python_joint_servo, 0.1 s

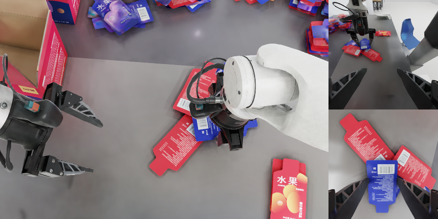R joints -21 -53 0 -97 2 44 58, 403 -56 22, 9 17 -98, 97 22 13, 64. L joints 33 -4 -17 -116 -40 8 -61, 295 173 145, -5 -70 -71, -100 7 0, 76. Camera 98 28 787, 39 3 -92, 9 -100 0
right.servo_j([-0.373, -0.933, 0.004, -1.691, 0.038, 0.761, 1.021])
right.gripper.move(0.064)
left.servo_j([0.570, -0.070, -0.295, -2.020, -0.705, 0.135, -1.063])
left.gripper.move(0.076)

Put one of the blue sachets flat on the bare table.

right.servo_j([-0.369, -0.930, 0.005, -1.696, 0.039, 0.764, 1.024])
right.gripper.move(0.060)
left.servo_j([0.573, -0.071, -0.293, -2.024, -0.699, 0.117, -1.051])
left.gripper.move(0.077)
